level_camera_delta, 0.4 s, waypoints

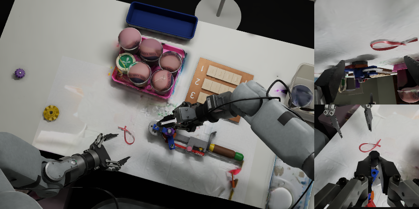R 12 1190 210, -78 61 -10, -15 -4 99, 13. L -111 1277 152, 66 64 38, -50 0 87, 79. Camera 1317, 0 97 22, 100 0 0

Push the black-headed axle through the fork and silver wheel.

R496534504496502500487 L500500500500500500501
